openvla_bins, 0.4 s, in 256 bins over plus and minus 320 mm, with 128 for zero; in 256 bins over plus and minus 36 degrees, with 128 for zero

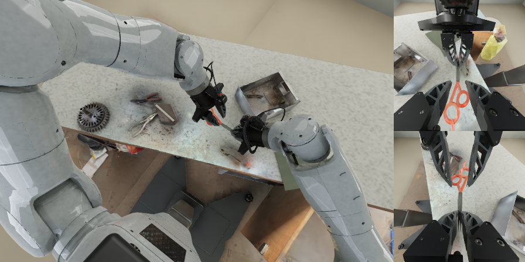R 135 4 640, -46 -8 88, 57 -79 23, 8. L 78 -40 624, 48 55 68, -58 78 -23, 29. Camera 757, -1 -29 -96

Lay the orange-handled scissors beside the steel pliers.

128 128 128 128 128 128 0 133 135 140 128 128 128 96
